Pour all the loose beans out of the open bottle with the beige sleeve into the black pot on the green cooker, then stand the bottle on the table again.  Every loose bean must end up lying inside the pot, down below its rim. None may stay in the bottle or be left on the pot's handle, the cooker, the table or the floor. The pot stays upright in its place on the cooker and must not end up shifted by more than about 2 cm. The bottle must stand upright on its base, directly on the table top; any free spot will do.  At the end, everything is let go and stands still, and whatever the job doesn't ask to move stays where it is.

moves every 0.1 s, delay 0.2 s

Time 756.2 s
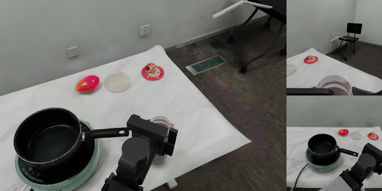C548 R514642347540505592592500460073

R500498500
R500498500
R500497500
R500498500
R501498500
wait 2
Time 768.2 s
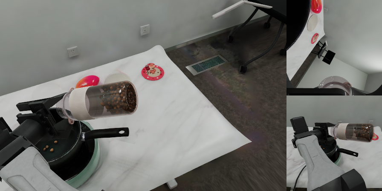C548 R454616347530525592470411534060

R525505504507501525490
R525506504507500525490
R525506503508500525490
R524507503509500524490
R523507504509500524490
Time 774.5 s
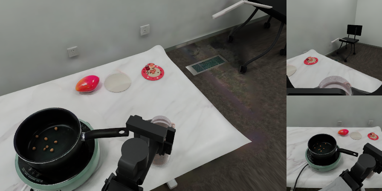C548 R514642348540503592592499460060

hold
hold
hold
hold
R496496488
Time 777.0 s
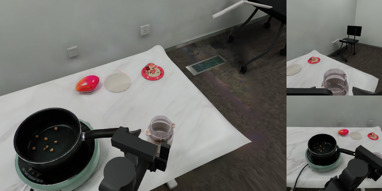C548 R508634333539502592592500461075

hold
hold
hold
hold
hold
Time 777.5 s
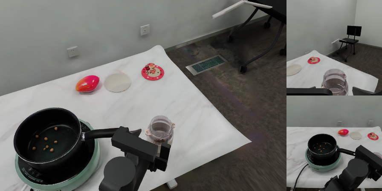C548 R508634333540502592592500460075

hold
hold
hold
hold
hold
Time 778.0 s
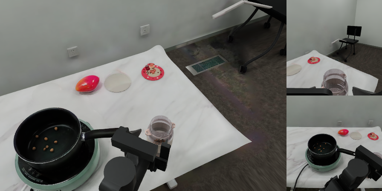C548 R508634333540502592592500460075

hold
hold
hold
hold
hold
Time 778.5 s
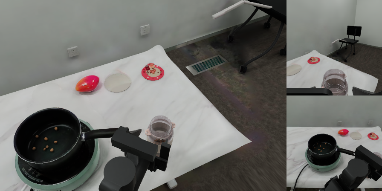C548 R508634333540502592592500460075

done
